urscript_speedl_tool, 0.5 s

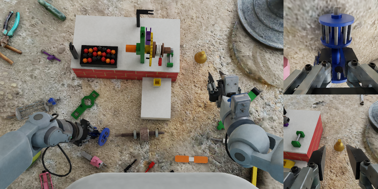R 231 956 324, -10 58 81, 99 -1 13, 33. L -162 1175 165, 43 90 8, 36 -25 90, 12. Camera 1201, 0 97 26, 100 0 0

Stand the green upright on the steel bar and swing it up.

speedl(in_tool([0.000, 0.000, 0.000, 0.00, 0.00, 0.00]), a=5) # right
rq_move(169) # right
speedl(in_tool([-0.055, 0.064, -0.100, -0.09, 0.05, -0.01]), a=5) # left
rq_move(255) # left
